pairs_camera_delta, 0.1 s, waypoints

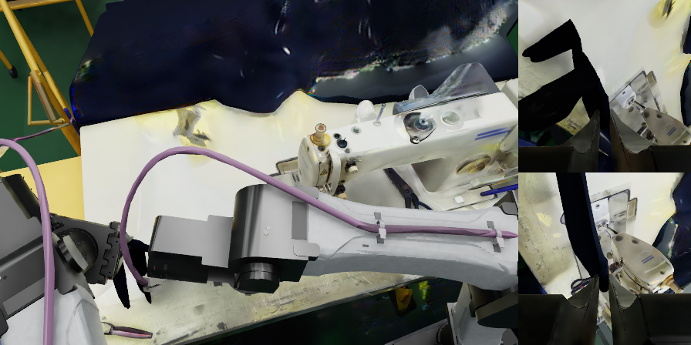R 3 85 589, -13 0 99, -18 -98 -2, 9. L -202 101 589, -10 -4 99, 23 -97 -2, 9. Camera 783, 0 -53 -85

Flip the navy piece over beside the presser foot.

R: position x=+0 y=-1 z=+0 rotation rx=-0.3 ry=+0.1 rz=+0.1 grip=-9 | L: position x=-3 y=+0 z=-1 rotation rx=+0.0 ry=-0.8 rz=+0.2 grip=-9
